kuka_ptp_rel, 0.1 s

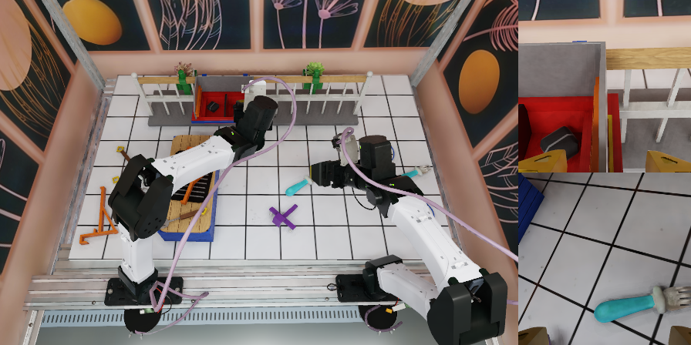R joints 14 57 41 -26 -22 9, 276 -174 168, 58 52 -63, 38 -85 -36, 59. L joints -44 111 84 -1 -40 -17, 463 10 208, 93 -1 -36, -2 -100 -3, 34. Camera -164 1 945, 48 0 -88, -1 -100 0

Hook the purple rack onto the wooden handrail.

R: PTP_REL {A1 0.86, A2 -0.42, A3 -0.64, A4 -1.20, A5 -0.12, A6 -1.08}
R: GRIP(57.6)
L: PTP_REL {A1 -0.14, A2 -0.16, A3 0.04, A4 0.08, A5 -0.12, A6 -0.01}
L: GRIP(35.4)
